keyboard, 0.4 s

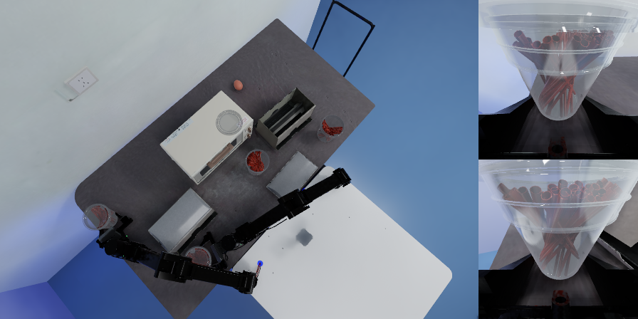R -159 1298 -90, -83 32 -45, -47 0 88, 86. L -589 1296 65, -66 32 68, 72 2 69, 86. Camera 1314, 0 96 26, 100 0 0

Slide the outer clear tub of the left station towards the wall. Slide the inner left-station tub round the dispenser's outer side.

R> a4 f1 s4 q1 x10 L> a7 w5 q1 x9
